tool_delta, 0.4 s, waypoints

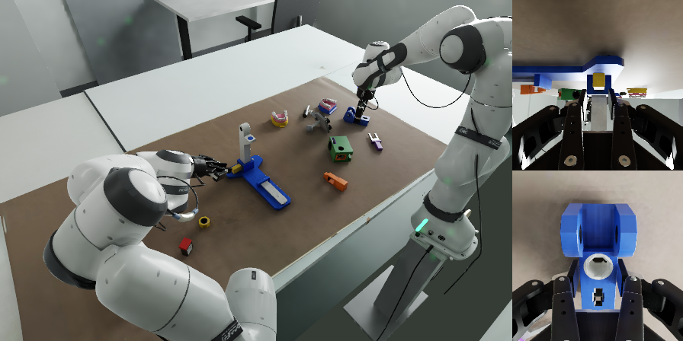R 474 845 1198, 0 100 0, 45 0 89, 43. L -108 803 823, 70 51 50, -59 1 81, 30. Camera 868, 0 70 71, 100 0 0

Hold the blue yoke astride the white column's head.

R500500500500500500457 L500500500
